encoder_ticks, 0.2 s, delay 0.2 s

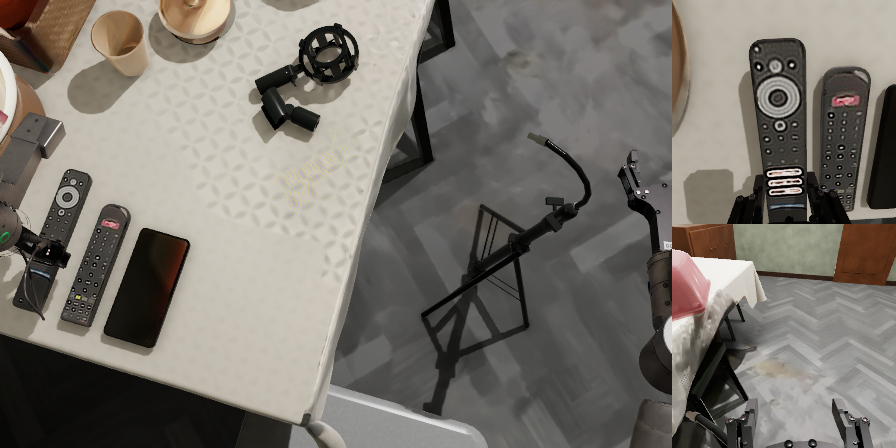R joints 0 12 -1 -101 5 26 6, 567 -242 136, 95 12 -29, 14 -99 3, 70. L joints -69 97 96 -104 -100 63 13, 249 502 46, 0 0 -100, 0 -100 0, 39. Camera 149 66 1008, 25 7 -96, 28 -96 0
2043,2188,2040,896,2105,2339,2115,70,1262,3152,3144,862,911,2766,2198,39

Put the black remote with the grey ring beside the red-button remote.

2043,2188,2040,896,2105,2339,2115,70,1278,3128,3168,886,930,2726,2181,32
